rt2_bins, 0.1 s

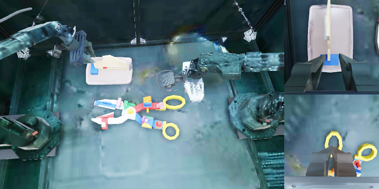R 101 -175 126, 1 2 -100, -100 0 -1, 0. L 289 207 120, -3 -38 -93, -100 8 0, 29. Camera -168 27 795, 37 -3 -93, -9 -100 -1

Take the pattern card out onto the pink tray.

0 128 128 128 128 128 128 255 128 129 131 128 128 128 115
